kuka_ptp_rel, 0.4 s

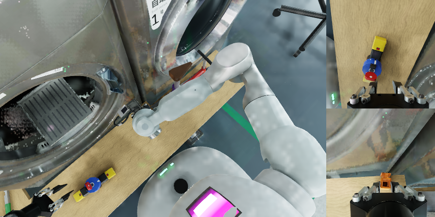R joints 10 61 -72 102 131 -4 77, 497 -90 266, 42 -15 -90, -4 -99 15, 25. L joints -71 -9 124 -96 138 -8 -62, 392 335 383, 7 -53 -84, 98 21 -5, 36. Camera 203 13 1180, 23 -20 -95, -66 -75 0

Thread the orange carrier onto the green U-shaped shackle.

R: PTP_REL {A1 5.30, A2 -1.05, A3 -3.49, A4 4.56, A5 1.68, A6 -4.36, A7 -5.45}
R: GRIP(8.6)
L: PTP_REL {A1 0.56, A2 2.12, A3 0.14, A4 6.63, A5 2.30, A6 2.57, A7 -3.68}
L: GRIP(36.2)
